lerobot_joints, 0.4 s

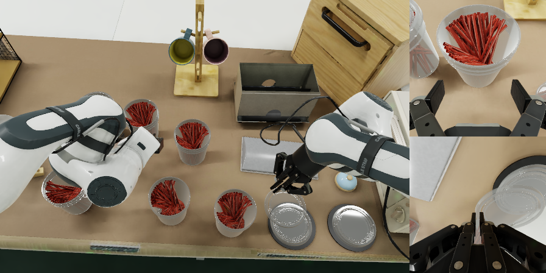R joints 30 -19 -18 -153 27 124 57, 332 -207 77, -21 41 -89, -86 -51 -3, 9. L joints -15 -13 -13 -152 103 162 -123, 469 187 89, 76 3 -65, 3 -100 -1, 88. Camera 2 6 857, 53 -1 -85, 3 -100 4
{"right_j1.pos": 30.0, "right_j2.pos": -19.4, "right_j3.pos": -17.9, "right_j4.pos": -152.7, "right_j5.pos": 26.6, "right_j6.pos": 124.3, "right_j7.pos": 56.9, "right_grip.pos": 10, "left_j1.pos": -15.2, "left_j2.pos": -13.4, "left_j3.pos": -12.6, "left_j4.pos": -151.8, "left_j5.pos": 103.0, "left_j6.pos": 162.1, "left_j7.pos": -123.0, "left_grip.pos": 100}

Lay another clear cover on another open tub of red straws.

{"right_j1.pos": 31.3, "right_j2.pos": -14.0, "right_j3.pos": -16.6, "right_j4.pos": -141.6, "right_j5.pos": 28.5, "right_j6.pos": 119.8, "right_j7.pos": 65.6, "right_grip.pos": 0, "left_j1.pos": -15.6, "left_j2.pos": -5.5, "left_j3.pos": -13.4, "left_j4.pos": -148.3, "left_j5.pos": 111.6, "left_j6.pos": 157.4, "left_j7.pos": -133.4, "left_grip.pos": 100}
